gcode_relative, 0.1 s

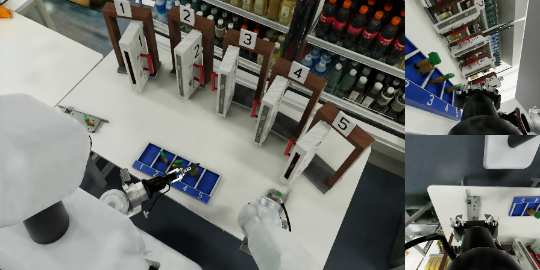R 377 -358 97, 41 -5 -91, 0 100 -6, 89. L 408 -72 121, 85 -53 -1, -21 -35 91, 33. Camera -13 -343 1179, 44 25 -86, 50 -87 0

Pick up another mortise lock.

T1 G91 G1 X0.4 Y-1.1 Z-5.6 A0.0 B0.2 C-0.1 S89.8
T2 G91 G1 X0.0 Y0.0 Z0.0 A0.0 B0.0 C0.0 S32.3
